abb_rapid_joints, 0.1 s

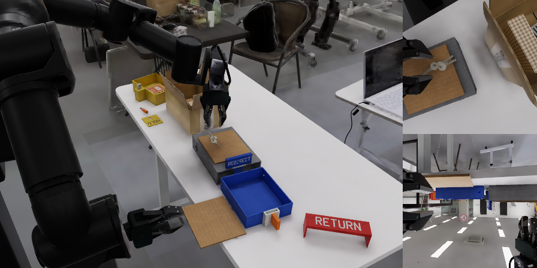R joints -9 -49 89 -109 -2 60 -85, 259 -234 53, 100 -5 1, -1 0 100, 31. L joints -71 16 -89 -79 165 -39 80, 495 32 128, 0 0 -100, 91 -42 0, 28. Camera 39 -869 761, 34 75 -56, 91 -42 0
T_ROB_R: MoveAbsJ [-9.2,-49.1,88.6,-109.0,-2.2,59.6,-85.4], vmax, fine, tool0;
T_ROB_R: g_MoveTo 30.8;
T_ROB_L: MoveAbsJ [-71.0,15.8,-89.2,-78.7,165.5,-39.5,79.8], vmax, fine, tool0;
T_ROB_L: g_MoveTo 27.8;

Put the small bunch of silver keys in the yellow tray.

T_ROB_R: g_MoveTo 30.1;
T_ROB_L: MoveAbsJ [-69.4,14.9,-89.8,-76.5,165.3,-37.6,77.8], vmax, fine, tool0;
T_ROB_L: g_MoveTo 26.8;
